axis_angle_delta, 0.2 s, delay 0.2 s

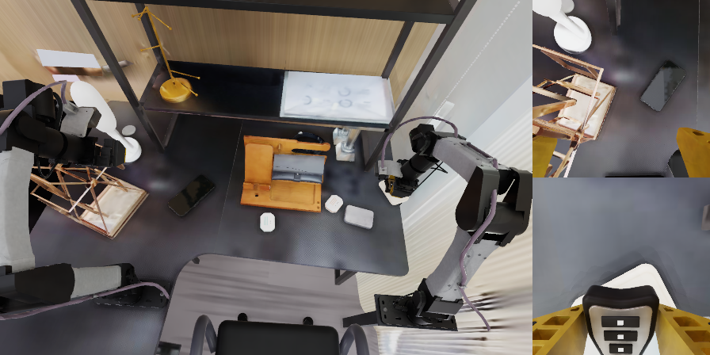R 383 -390 45, 1 17 -99, 99 -10 -1, 48. L 268 442 310, 46 -1 -89, 0 -100 1, 94. Camera -87 14 842, 51 3 -86, 6 -100 0

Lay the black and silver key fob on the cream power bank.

right position: 0.1 -0.2 -1.0; rotation: 0.73 0.67 -0.10 0.7; gripper: 3.5
left position: 0.0 0.0 0.0
